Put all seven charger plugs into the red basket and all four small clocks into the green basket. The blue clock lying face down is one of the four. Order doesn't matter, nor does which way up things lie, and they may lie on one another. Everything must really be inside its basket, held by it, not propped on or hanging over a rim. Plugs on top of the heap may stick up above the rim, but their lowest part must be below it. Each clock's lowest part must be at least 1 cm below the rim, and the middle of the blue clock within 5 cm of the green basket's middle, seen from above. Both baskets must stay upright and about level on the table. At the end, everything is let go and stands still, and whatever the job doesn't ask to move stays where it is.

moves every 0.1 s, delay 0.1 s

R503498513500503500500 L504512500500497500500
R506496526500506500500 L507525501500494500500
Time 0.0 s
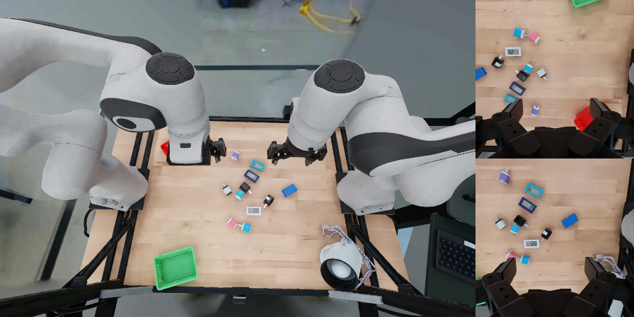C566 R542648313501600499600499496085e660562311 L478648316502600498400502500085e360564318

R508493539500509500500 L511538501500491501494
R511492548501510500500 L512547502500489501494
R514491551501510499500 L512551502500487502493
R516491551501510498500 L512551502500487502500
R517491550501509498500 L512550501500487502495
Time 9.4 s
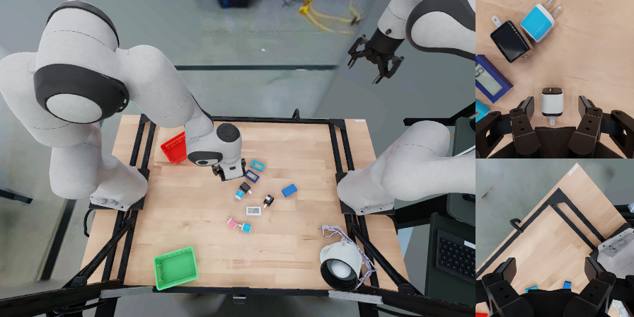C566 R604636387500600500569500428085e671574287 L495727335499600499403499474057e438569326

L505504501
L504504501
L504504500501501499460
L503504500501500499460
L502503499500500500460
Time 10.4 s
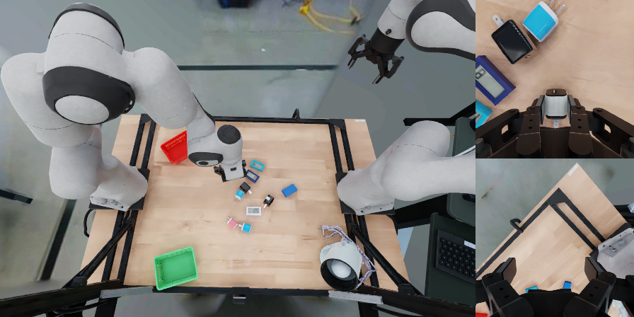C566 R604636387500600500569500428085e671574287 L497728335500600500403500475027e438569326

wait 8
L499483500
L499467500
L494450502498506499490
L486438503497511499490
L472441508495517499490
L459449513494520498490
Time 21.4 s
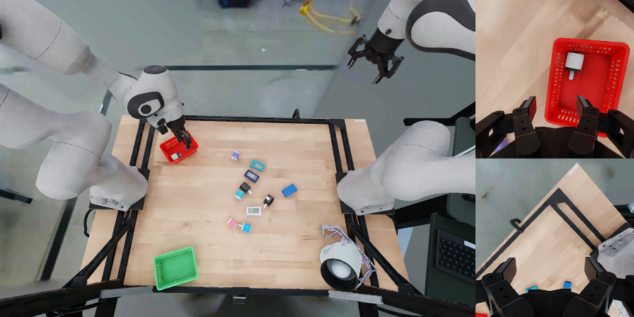C566 R604636387500600500569500428085e671574287 L452708361510596475431524568052e380561340

L545504499506490507500
L544505502507490507500
L544505504507490507500
L543505506508490506500
L544505507508490506500
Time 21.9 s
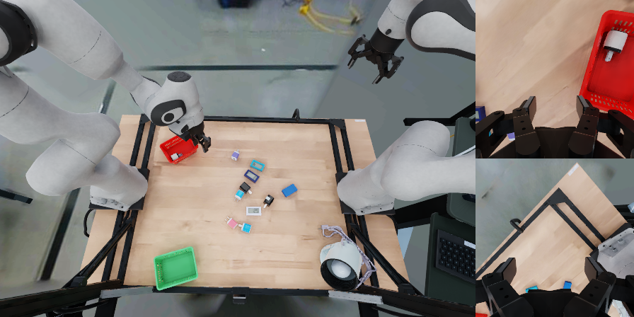C566 R604636387500600500569500428085e671574287 L470709357507598480422517560052e400559335

L544504508510491506500
L544505509511492506500e583514415
L543507508510493507500
L541510506508493508500
L536511506506493507500
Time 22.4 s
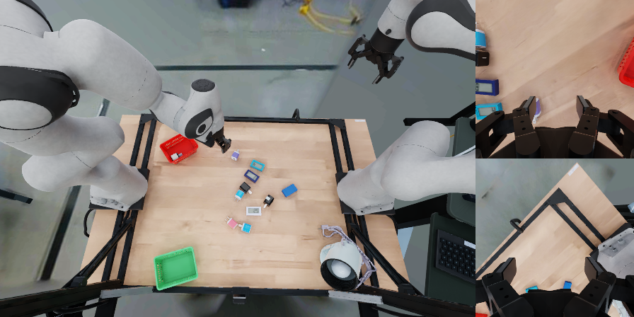C566 R604636387500600500569500428085e671574287 L488709357506600492415509553052e423562315

L527510507504492505500
L522511506502493504500
L518512504501493504500
L515512503500493503500
L513511502500494503500
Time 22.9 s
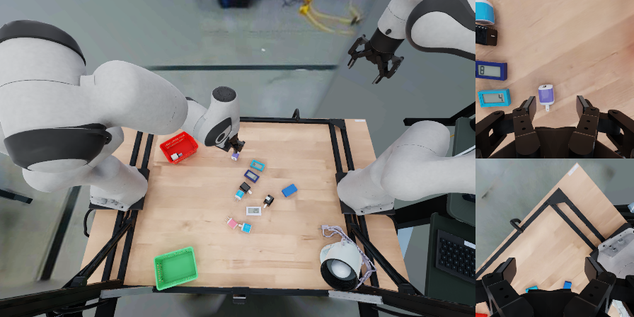C566 R604636387500600500569500428085e671574287 L498711358502600499412502548052e434568304

L510511501499495502500
L508511501499495502500
L506512501498495502500
L506512501498495502500
L506513500498495502500
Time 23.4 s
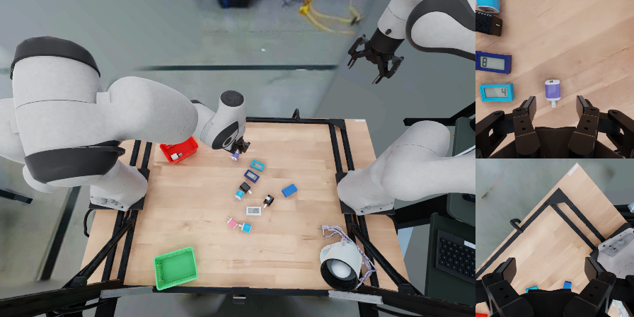C566 R604636387500600500569500428085e671574287 L501713358501600502411500545052e438571300

L504512500498496501500
L502510500498496501500e510506503
L500508500497497501500
L499506501497497501500
L499505501497497500500
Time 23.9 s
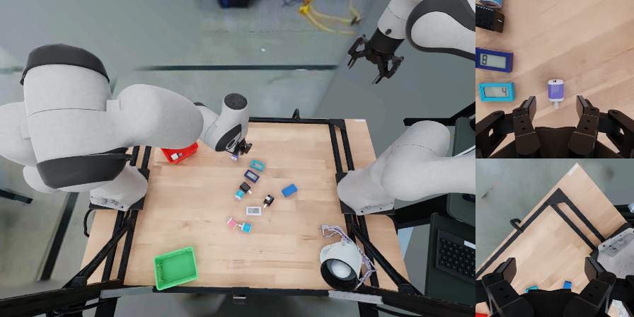C566 R604636387500600500569500428085e671574287 L502715358500600502410499544052e441573300

L499505501497498500500
L499504500498498500500
L500503499
L500501498
L500501498
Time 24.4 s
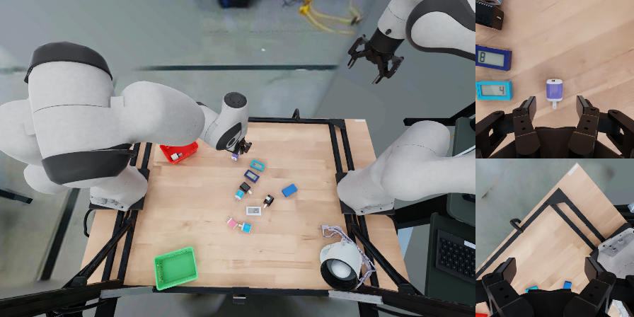C566 R604636387500600500569500428085e671574287 L502716358500600501409500542052e441573301

hold
hold
hold
hold
L500509501
L500517501
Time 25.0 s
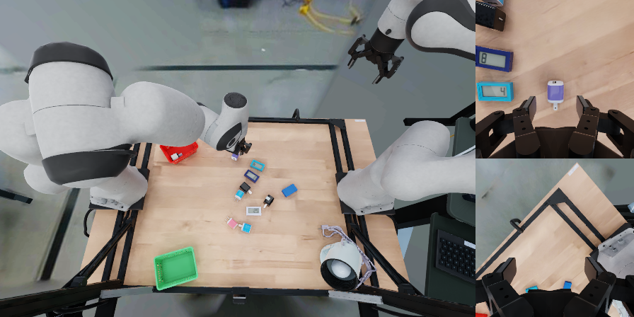C566 R604636387500600500569500428085e671574287 L502716358500600500409500541052e442574301

L500516501
L500518504501502501500
L502517505
L503514505
L503513506
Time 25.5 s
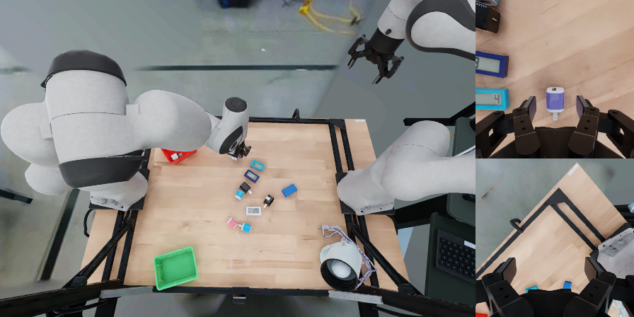C566 R604636387500600500569500428085e671574287 L502722357499600498409500541052e446577301

L503511506502502499500
L503510506502502499500
L502507506502502498500
L502507506503501498500
L502507506503501498500
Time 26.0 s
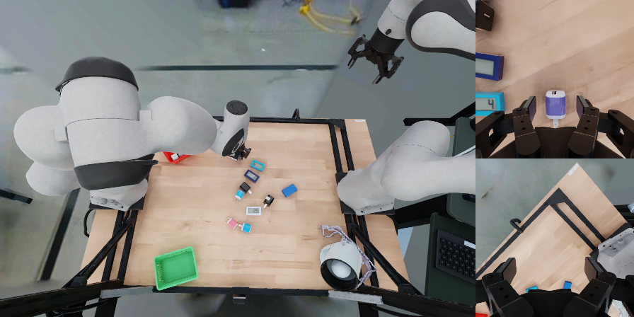C566 R604636387500600500569500428085e671574287 L502726357498600498409500542052e449580301

L502505505503501499500
L503504506503502499500
L503503506503502499500
L503502506502501498500
L502501506502501498500
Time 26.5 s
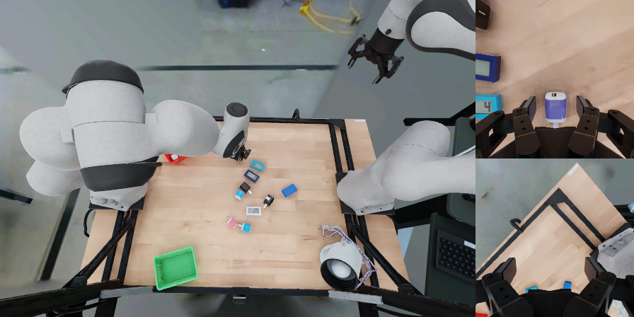C566 R604636387500600500569500428085e671574287 L502728357498600498409499542052e451581301

L502500506502501498500
L502499506503501498500
L502499505503501499460
L502499505503501499460
L501499504502501499460
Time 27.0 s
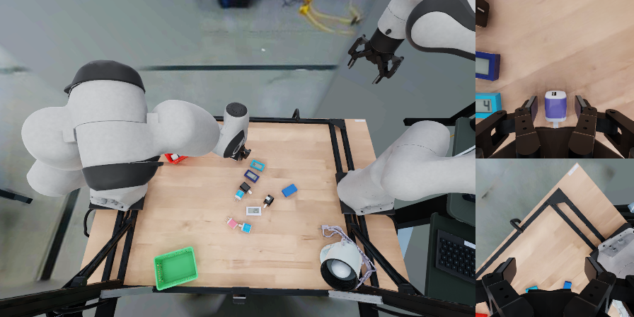C566 R604636387500600500569500428085e671574287 L502729358499600499409500542039e451581301

L501499503502501499461
L500499501501501500469
L499500500500500500473
L498500500500500500473
L498500500500500500473
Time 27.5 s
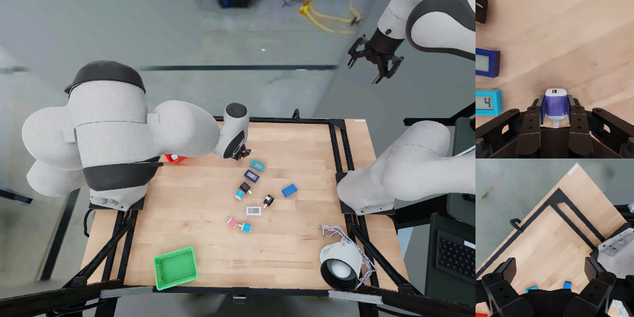C566 R604636387500600500569500428085e671574287 L503728359500600501410500543026e451581301

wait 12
L499490499
L500481499
L498464499499495500490
L498448499498490499490
L495449496496482499490
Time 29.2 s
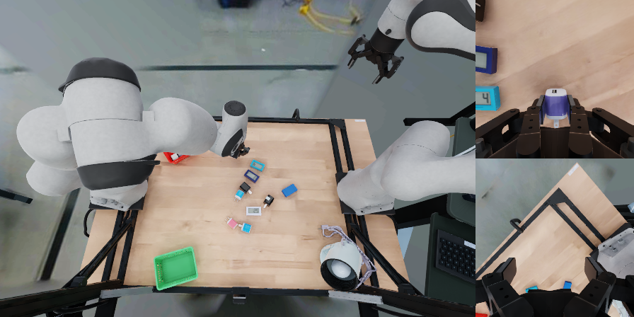C566 R604636387500600500569500428085e671574287 L502723361500600502409499540026e448578301

L492456492494476498490
L486468492494472499490
L482476494494471500490
L480481495494471501490e471480513
L480483496494470501490e472481515
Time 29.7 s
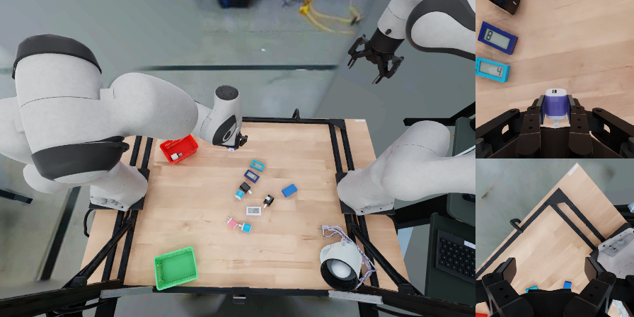C566 R604636387500600500569500428085e671574287 L497712361504600498401504510026e437570303

L481485497493470500490
L481486497493470500490
L481488498493470500490
L481490498494470500490
L482492498493470500490
